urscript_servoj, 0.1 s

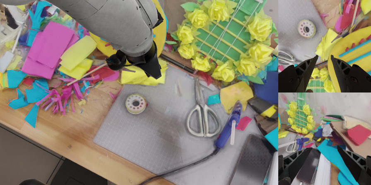R joints -119 -78 124 -134 -5 48 51, 358 -303 163, 77 21 -60, 28 -96 2, 82. L joints 150 87 -101 -97 31 -13 3, 438 117 74, 17 -13 -98, 53 85 -2, 43. Camera 114 -21 811, 31 16 -94, 45 -89 0
servoj([-2.0842, -1.3632, 2.1672, -2.3305, -0.0846, 0.8400, 0.8931]) # right
rq_move(0) # right
servoj([2.6156, 1.5147, -1.7711, -1.6970, 0.5409, -0.2347, 0.0565]) # left
rq_move(120) # left

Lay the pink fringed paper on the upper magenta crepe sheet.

servoj([2.5969, 1.4759, -1.7399, -1.7272, 0.4191, -0.2116, 0.0397]) # left
